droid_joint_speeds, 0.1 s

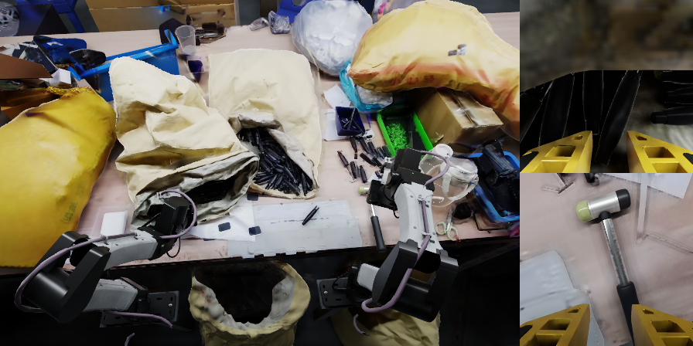R joints -24 70 51 -52 -1 -4, 237 -413 121, 30 -11 -95, -35 -94 0, 26. L joints -32 82 19 16 -18 -34, 292 194 31, 73 -7 -68, 9 -98 19, 21. Camera -130 -25 922, 52 -4 -85, -8 -100 0

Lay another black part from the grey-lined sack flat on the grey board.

[0.00, 0.00, 0.00, 0.00, 0.00, 0.00, 0.73, -0.02, 0.02, 0.05, -0.07, -0.04, 0.01, 0.78]
